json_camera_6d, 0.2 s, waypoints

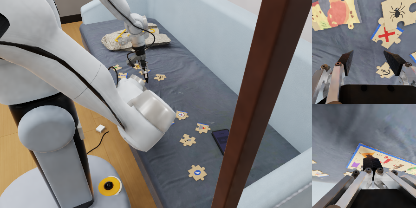R -7 89 1157, 31 44 84, -78 -39 49, 0. L -52 -132 1373, 18 84 51, -21 -48 85, 65. Camera 823, -1 -77 -64
{"right": {"position": [-0.007, 0.089, 1.157], "rotation": [-0.546, 0.809, -0.218, -0.779, -0.394, 0.488], "gripper": 0.000}, "left": {"position": [-0.052, -0.132, 1.373], "rotation": [-0.963, 0.256, -0.090, -0.207, -0.479, 0.853], "gripper": 0.065}}

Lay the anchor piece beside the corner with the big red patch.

{"right": {"position": [-0.007, 0.089, 1.156], "rotation": [-0.546, 0.807, -0.223, -0.780, -0.393, 0.487], "gripper": 0.000}, "left": {"position": [-0.018, -0.165, 1.413], "rotation": [-0.971, 0.169, 0.168, 0.040, -0.581, 0.813], "gripper": 0.066}}
